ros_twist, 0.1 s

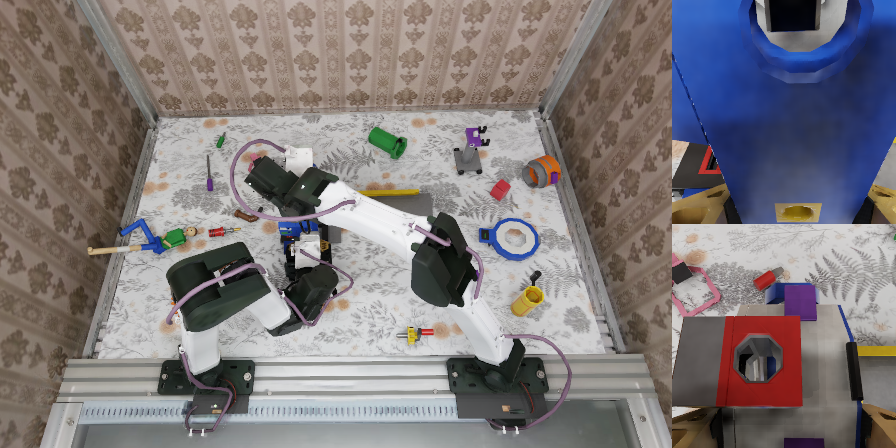R 371 95 171, 71 0 -70, 1 -100 1, 56. L 290 90 49, 96 2 -27, 2 -100 -1, 48. Camera -158 1 948, 49 3 -87, 0 -100 -3

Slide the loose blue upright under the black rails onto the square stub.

right_twist: {linear: {x: 0.000, y: 0.000, z: 0.000}, angular: {x: 0.00, y: 0.00, z: 0.00}}
right_gripper: {position: 0.015}
left_twist: {linear: {x: 0.036, y: -0.007, z: 0.000}, angular: {x: -0.02, y: -0.06, z: 0.00}}
left_gripper: {position: 0.003}
